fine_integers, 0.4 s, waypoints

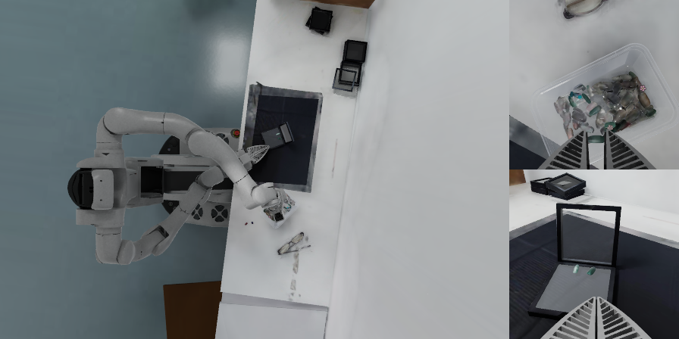R 553 156 24, 76 43 -50, 49 -87 0, 0. L 608 -81 86, 17 -15 -97, -93 -35 -11, 17. Camera 495 112 2003, 0 -3 -100, 100 1 0
55319,15599,2415,-24337,-6445,-14160,0,60843,-8109,8591,25335,-17750,3618,1658

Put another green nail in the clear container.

55324,15588,2436,-24339,-6433,-14155,14,60467,-11103,6554,25273,-17686,3882,1396
